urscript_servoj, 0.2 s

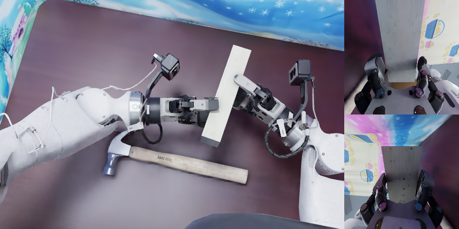R joints -69 -90 91 -72 -3 -10 62, 506 -23 172, 50 87 3, 8 -2 -100, 85. L joints 29 -59 6 -61 -69 -44 -41, 444 12 166, 18 -98 3, -8 2 100, 85. Camera 169 54 1025, 28 5 -96, 17 -99 0
servoj([-1.2068, -1.5794, 1.5941, -1.2592, -0.0547, -0.1723, 1.0787]) # right
rq_move(75) # right
servoj([0.5088, -1.0305, 0.1079, -1.0600, -1.2039, -0.7705, -0.7133]) # left
rq_move(75) # left

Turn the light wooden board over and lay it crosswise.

rq_move(147) # right
rq_move(161) # left
